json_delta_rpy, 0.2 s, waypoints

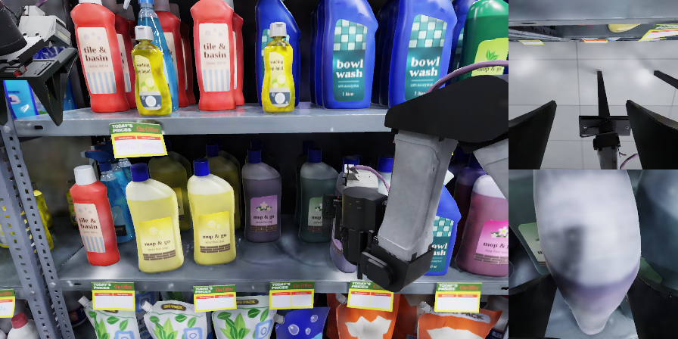R 431 -191 -256, 98 -21 -6, -21 -98 2, 80. L 270 378 24, 48 2 -88, 0 -100 -2, 87. Camera -143 5 76, 94 5 -33, 4 -100 -2

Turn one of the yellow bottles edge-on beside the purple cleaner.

{"right": {"position": {"x": -4.1, "y": 6.9, "z": -0.4}, "rotation": {"roll": 0.2, "pitch": 0.2, "yaw": 1.0}, "grip": 0.92}, "left": {"position": {"x": 0.1, "y": 0.0, "z": 0.1}}}
